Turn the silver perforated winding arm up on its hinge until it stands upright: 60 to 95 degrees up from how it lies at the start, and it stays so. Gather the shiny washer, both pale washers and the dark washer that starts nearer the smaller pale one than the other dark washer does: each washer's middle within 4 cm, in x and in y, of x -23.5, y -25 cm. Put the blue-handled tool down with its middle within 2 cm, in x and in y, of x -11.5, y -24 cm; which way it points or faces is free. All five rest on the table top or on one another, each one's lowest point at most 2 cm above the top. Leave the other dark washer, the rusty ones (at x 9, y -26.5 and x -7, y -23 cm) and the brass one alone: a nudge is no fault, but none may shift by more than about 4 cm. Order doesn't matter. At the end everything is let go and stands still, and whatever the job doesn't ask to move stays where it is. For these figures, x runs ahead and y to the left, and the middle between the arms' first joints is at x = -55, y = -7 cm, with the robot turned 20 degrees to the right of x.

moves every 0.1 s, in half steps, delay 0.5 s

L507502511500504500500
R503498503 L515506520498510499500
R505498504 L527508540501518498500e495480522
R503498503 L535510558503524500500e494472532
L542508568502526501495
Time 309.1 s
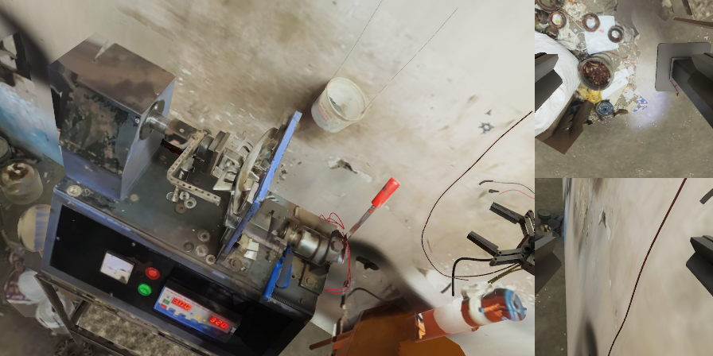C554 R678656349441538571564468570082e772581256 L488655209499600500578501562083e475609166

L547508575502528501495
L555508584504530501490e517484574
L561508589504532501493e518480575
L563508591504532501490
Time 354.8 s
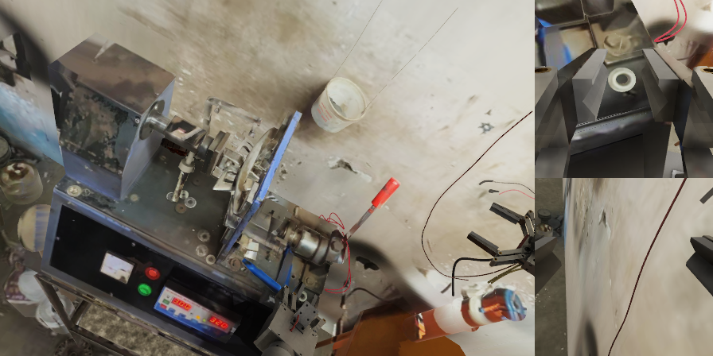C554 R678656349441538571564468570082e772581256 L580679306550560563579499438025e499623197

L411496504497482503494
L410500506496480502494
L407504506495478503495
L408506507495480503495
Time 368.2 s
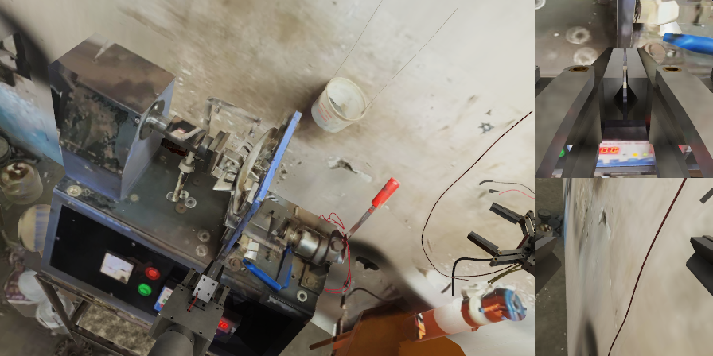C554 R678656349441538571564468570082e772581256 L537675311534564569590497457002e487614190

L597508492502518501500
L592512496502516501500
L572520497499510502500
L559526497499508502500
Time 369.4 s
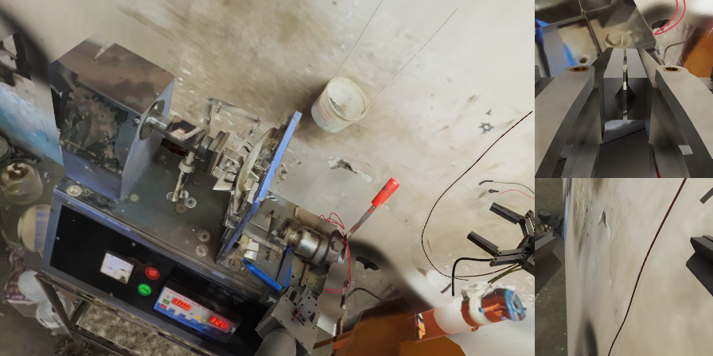C554 R678656349441538571564468570082e772581256 L581682305550567554574500433010e500618204

hold
L489490501503498500500
L480482502504498498500
L462474502505494497500
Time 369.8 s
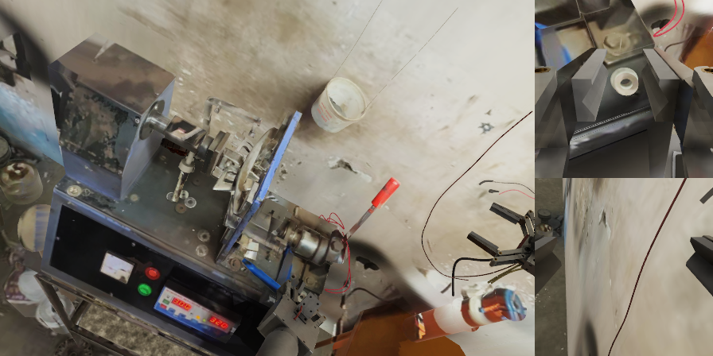C554 R678656349441538571564468570082e772581256 L581681306550567555574500432025e501619203

L445466504507490498500
L429474501507488498495
L418482499505486497495
L409492500504482498494
L405496502504478498494
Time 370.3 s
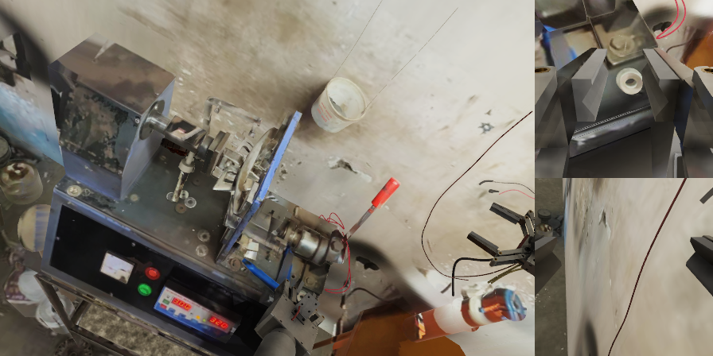C554 R678656349441538571564468570082e772581256 L578677306550565557575501434025e498619200

L402498505504478498494
L403500508503478497494
L404502519503476497494
L407504527504476498495
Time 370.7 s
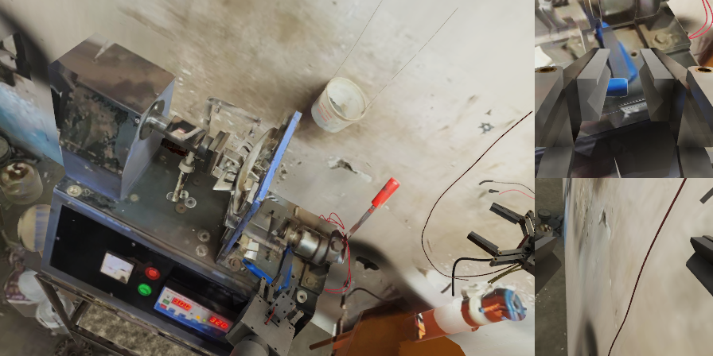C554 R678656349441538571564468570082e772581256 L562672306545561565582502442020e492619192

L420506540504476498495
L428506552505476497500
L445506566505478497495
L456508572503480497500
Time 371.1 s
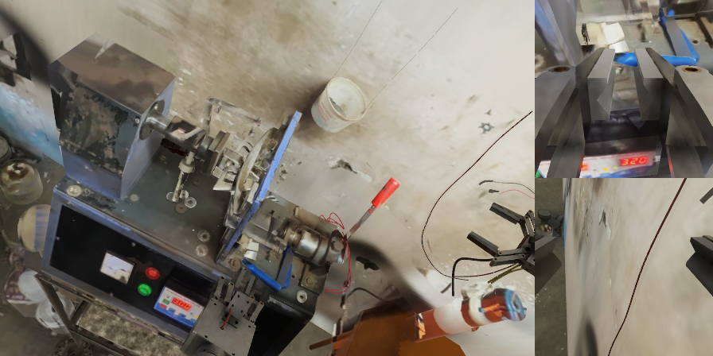C554 R678656349441538571564468570082e772581256 L542672309534558574590501457011e489621184

L471506579503482500500
L478508583503482500500
L487516575500484500500
L496518567500486500500
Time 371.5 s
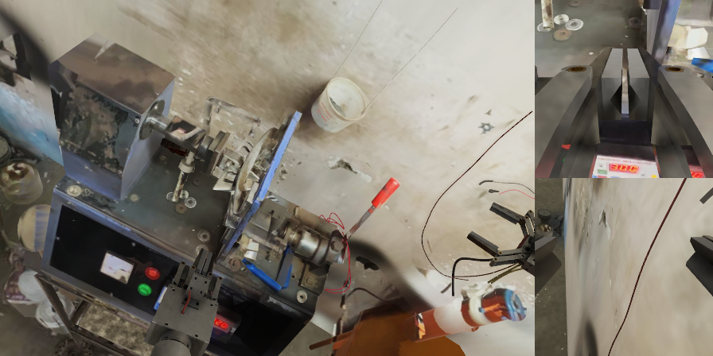C554 R678656349441538571564468570082e772581256 L525674319521556580597500475000e492623186

L502516548500490500500
L506514534500494500500
L504506517
L502500504
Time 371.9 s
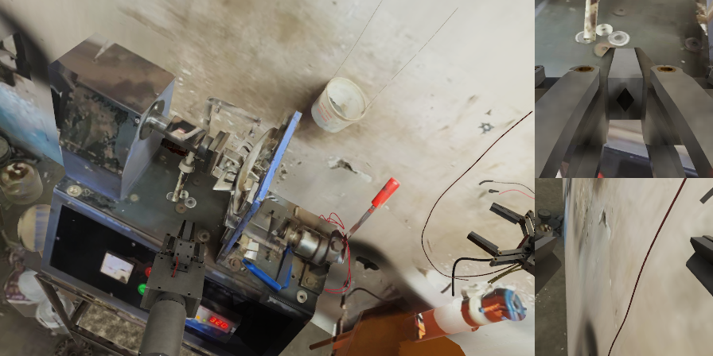C554 R678656349441538571564468570082e772581256 L518678335509556583599500489000e502625197

hold
hold
L500500503
L501498506
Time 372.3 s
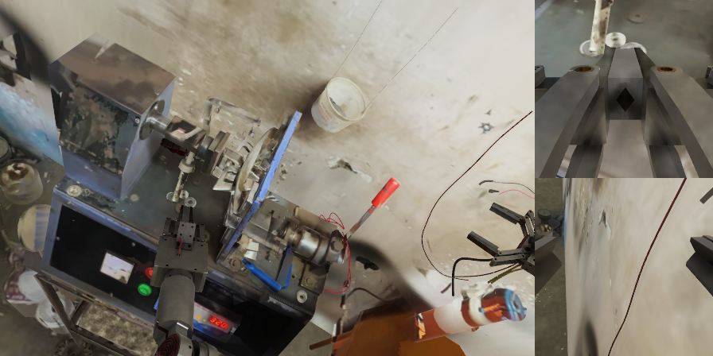C554 R678656349441538571564468570082e772581256 L518681342505556583600500495000e509625204

L501498506
L501498506
L502500504
L501498506
L501500506
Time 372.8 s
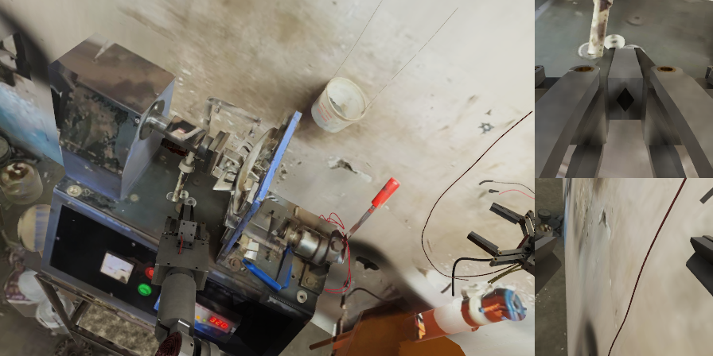C554 R678656349441538571564468570082e772581256 L517681343504556583600500495000e510625205

L502498507
L503498505
L502498504
L501500506
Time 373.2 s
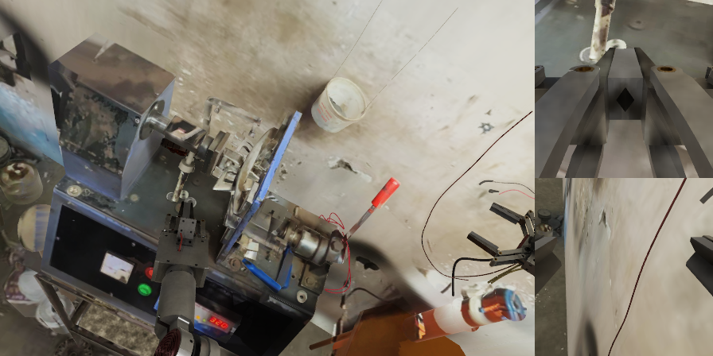C554 R678656349441538571564468570082e772581256 L517680344504555583600499495000e510624206

L501500506
L503498505
L501500506
L501498506
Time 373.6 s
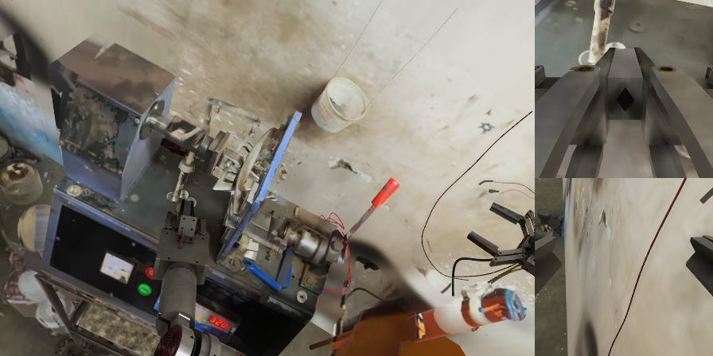C554 R678656349441538571564468570082e772581256 L518680345504555583600499495000e511624207

L501498506
L502500507
L503500505
L502498504
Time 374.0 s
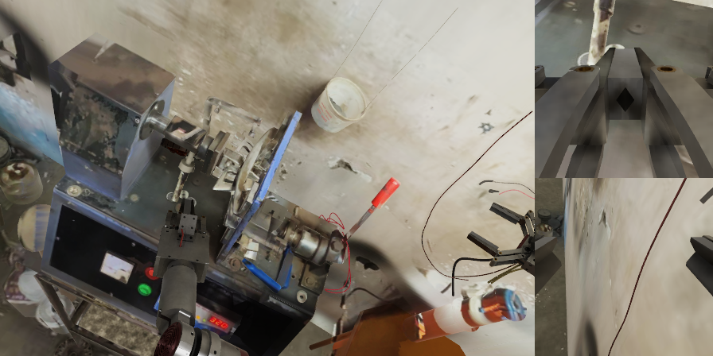C554 R678656349441538571564468570082e772581256 L518681346505555583600499495000e512623208

L501498506
L501498506
L502498507
L501500506
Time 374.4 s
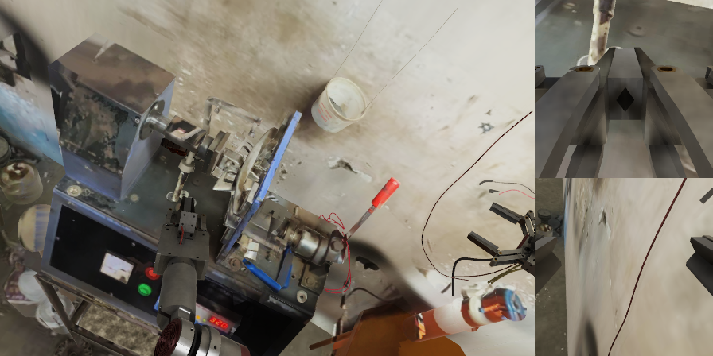C554 R678656349441538571564468570082e772581256 L518681347505555583600499495000e512622209

L502500504
L501498506
L502498507
L502498507
